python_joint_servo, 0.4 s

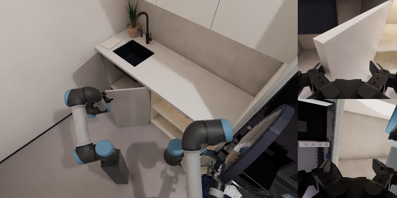R joints -356 -81 117 -29 -63 -12, -135 -507 1050, 91 -39 11, 40 90 -15, 85. L joints -167 -30 105 -206 -144 42, 642 337 728, 57 -69 -44, -77 -64 0, 85. Camera -414 -53 2114, 59 -1 -81, -1 -100 0
right.servo_j([-6.212, -1.410, 2.044, -0.505, -1.099, -0.214])
right.gripper.move(0.085)
left.servo_j([-2.907, -0.525, 1.828, -3.604, -2.509, 0.730])
left.gripper.move(0.085)

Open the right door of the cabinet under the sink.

left.servo_j([-2.906, -0.543, 1.918, -3.724, -2.480, 0.679])
